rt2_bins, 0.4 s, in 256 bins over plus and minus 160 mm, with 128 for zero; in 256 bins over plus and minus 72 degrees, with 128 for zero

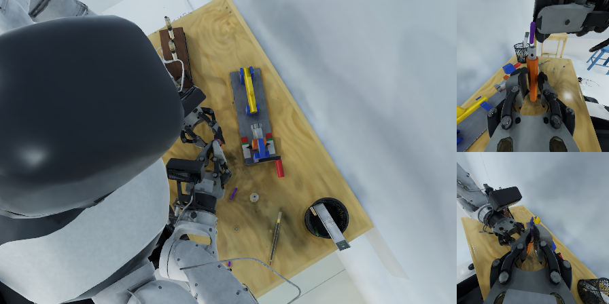R 235 -8 206, 66 74 -14, 75 -62 24, 4. L 243 2 121, 26 -97 0, -97 -26 -1, 18. Camera 155 -197 1359, 8 14 -99, 86 -51 0

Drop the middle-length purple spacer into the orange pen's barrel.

0 127 129 125 128 128 128 255 128 128 128 128 128 128 255
